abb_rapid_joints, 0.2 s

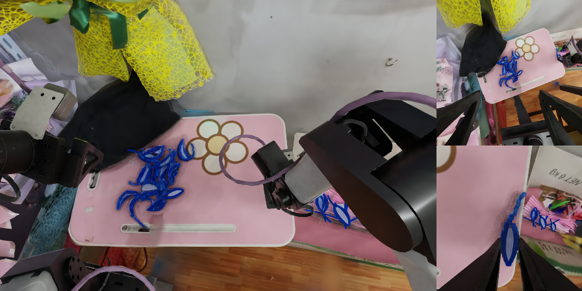R joints 43 138 56 4 11 25, 287 -55 315, 28 0 -96, 28 -96 9, 26. L joints 24 52 44 -58 16 31, 206 314 628, 47 -10 -88, -19 -98 1, 89. Camera 61 -2 1030, 41 17 -89, 19 -98 -10
T_ROB_R: MoveAbsJ [42.8,138.4,56.0,4.4,11.1,24.6], vmax, fine, tool0;
T_ROB_R: g_MoveTo 26.0;
T_ROB_L: MoveAbsJ [23.7,51.7,44.1,-58.0,16.1,30.7], vmax, fine, tool0;
T_ROB_L: g_MoveTo 89.0;

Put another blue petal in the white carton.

T_ROB_R: MoveAbsJ [31.2,133.0,44.9,21.5,5.1,10.6], vmax, fine, tool0;
T_ROB_R: g_MoveTo 23.1;
T_ROB_L: g_MoveTo 89.2;
